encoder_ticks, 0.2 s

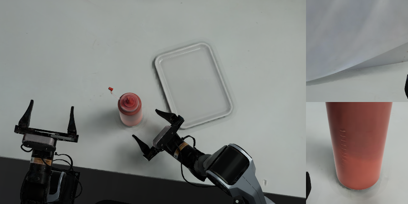R joints 61 118 -28 0 -65 0, 222 57 62, 49 80 -33, 85 -52 1, 100. L joints 0 -2 -1 6 5 3, 183 309 253, 100 3 4, 4 -99 -17, 100. Camera -76 -7 1434, 26 4 -96, 17 -99 0
2739,3387,1727,2052,1306,2043,100,2046,2027,2038,2121,2110,2081,100

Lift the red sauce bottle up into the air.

2741,3419,1675,2054,1300,2046,100,2046,2027,2038,2121,2110,2081,100
